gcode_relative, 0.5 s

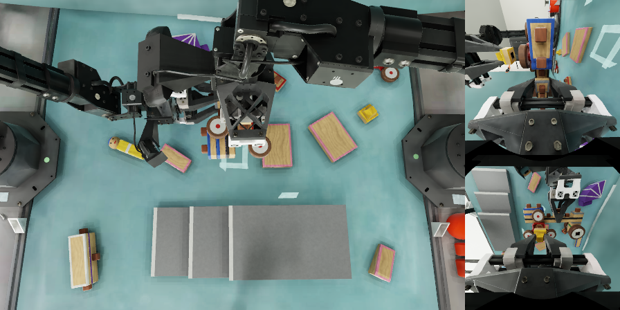R 36 -13 226, -1 1 -100, 100 4 -1, 19. L 94 18 130, 7 -100 -1, 0 1 -100, 31. Camera -131 8 668, 21 -1 -98, 0 -100 1

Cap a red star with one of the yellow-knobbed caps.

T1 G91 G1 X-3.8 Y-7.8 Z-12.4 A1.8 B0.1 C2.1 S0.0
T2 G91 G1 X0.0 Y0.0 Z0.0 A0.0 B0.0 C0.0 S0.1
